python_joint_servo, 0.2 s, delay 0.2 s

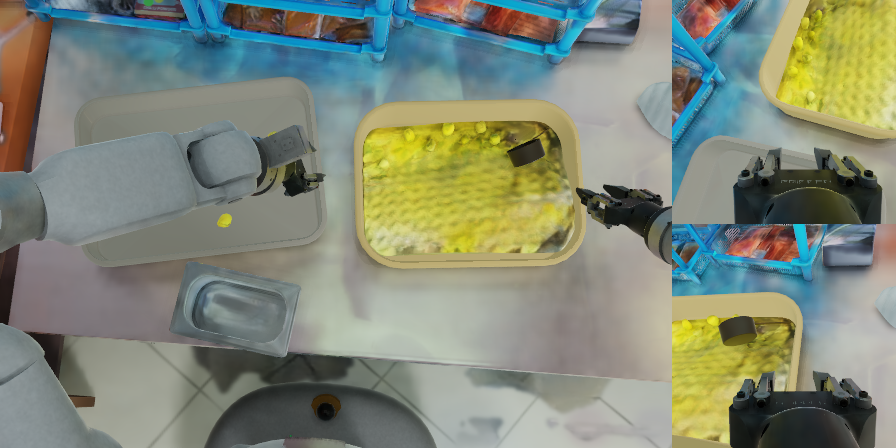R joints -101 -18 35 100 106 -25 -9, 493 -395 103, 50 31 -81, 23 -95 -22, 46. L joints 130 59 -69 -104 -99 26 2, 503 33 103, 29 -37 -88, -90 -41 -12, 40. Camera 154 -21 1353, 20 1 -98, 7 -100 0
right.servo_j([-1.765, -0.315, 0.608, 1.751, 1.852, -0.431, -0.159])
right.gripper.move(0.046)
left.servo_j([2.267, 1.032, -1.209, -1.818, -1.725, 0.450, 0.030])
left.gripper.move(0.040)

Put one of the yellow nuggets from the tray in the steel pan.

right.servo_j([-1.751, -0.342, 0.568, 1.752, 1.876, -0.400, -0.169])
left.servo_j([2.221, 1.136, -1.108, -1.657, -1.433, 0.373, 0.391])
